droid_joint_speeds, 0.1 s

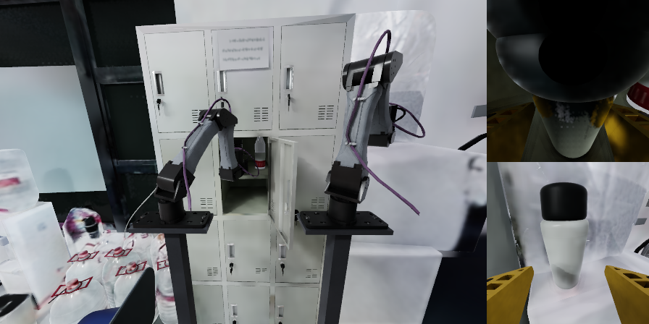R joints -48 99 43 62 -28 -2, 370 -523 240, 94 -33 9, -34 -94 9, 92. L joints -25 139 54 81 -35 -1, 504 104 49, 98 19 -5, 19 -98 -1, 85. Camera -395 7 274, 97 5 -23, 5 -100 -3

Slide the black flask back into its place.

[-0.15, -0.44, -0.20, -0.33, -0.20, -0.07, 0.00, -0.03, -0.02, -0.07, 0.05, -0.02, 0.00, 0.08]
